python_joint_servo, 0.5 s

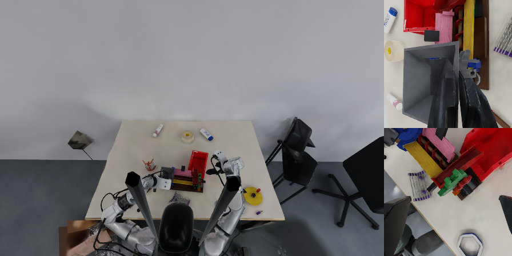R joints -123 -56 87 52 49 63 91, 348 -142 263, 17 60 -78, 68 -64 -35, 82. L joints -84 86 -41 -29 -30 41 -59, 293 103 229, 46 -46 -76, -83 8 -55, 5. Camera -49 -47 1061, 65 3 -76, 6 -100 1
right.servo_j([-2.141, -0.984, 1.522, 0.907, 0.861, 1.102, 1.592])
right.gripper.move(0.082)
left.servo_j([-1.471, 1.495, -0.711, -0.508, -0.519, 0.711, -1.033])
left.gripper.move(0.005)

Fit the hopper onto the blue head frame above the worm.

left.servo_j([-1.457, 1.487, -0.718, -0.521, -0.516, 0.713, -1.009])
left.gripper.move(0.000)
